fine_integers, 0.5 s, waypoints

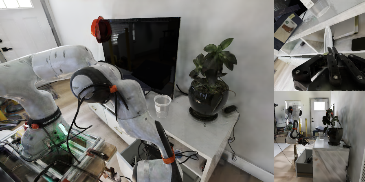R 259 -422 477, 91 34 -25, 12 -77 -62, 6. Camera -203 -629 1168, 73 45 -52, 48 -88 -9
25853,-42207,47745,-20610,3505,-13970,647

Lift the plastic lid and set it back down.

27214,-44366,53172,-16924,7551,-12477,1
